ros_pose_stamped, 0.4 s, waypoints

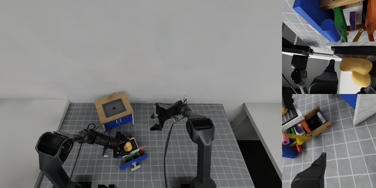R 386 -97 92, -12 70 -71, 97 -8 -24, 98. L 215 48 122, -3 -84 -55, 100 0 -5, 61. Camera -78 -27 965, 63 1 -78, 1 -100 0
right_pose: {position: {x: 0.3861, y: -0.0968, z: 0.0920}, orientation: {x: -0.709, y: -0.593, z: -0.194, w: 0.330}}
right_gripper: {position: 0.0984}
left_pose: {position: {x: 0.2151, y: 0.0478, z: 0.1221}, orientation: {x: 0.612, y: 0.631, z: -0.352, w: 0.321}}
left_gripper: {position: 0.0614}

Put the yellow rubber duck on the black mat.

right_pose: {position: {x: 0.3863, y: -0.0967, z: 0.0922}, orientation: {x: -0.708, y: -0.593, z: -0.194, w: 0.330}}
right_gripper: {position: 0.0994}
left_pose: {position: {x: 0.2162, y: 0.0483, z: 0.1218}, orientation: {x: 0.613, y: 0.632, z: -0.351, w: 0.318}}
left_gripper: {position: 0.0843}
